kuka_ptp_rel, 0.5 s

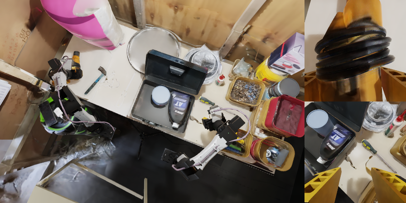R joints -28 84 82 -75 -33 -65, 298 -333 232, 43 39 -81, 67 -74 0, 57. L joints 54 110 72 -36 13 30, 271 588 44, 35 9 -93, 37 -93 4, 87. Camera 57 -75 1419, 17 7 -98, 37 -93 0

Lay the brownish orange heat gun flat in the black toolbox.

R: GRIP(57.8)
L: PTP_REL {A1 -0.03, A2 -2.26, A3 5.21, A4 -10.59, A5 0.37, A6 1.34}
L: GRIP(46.2)
